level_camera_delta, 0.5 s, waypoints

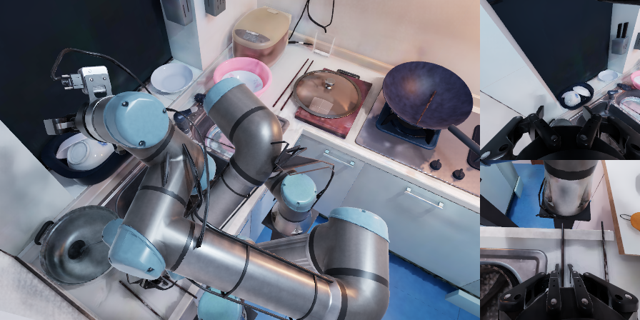R -248 1103 268, 28 95 -16, -50 0 -87, 22. L -328 502 439, -63 59 51, 77 36 53, 88. Camera 1315, 0 83 56, 100 0 0

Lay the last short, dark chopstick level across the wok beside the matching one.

R500499500500500500478 L500500500
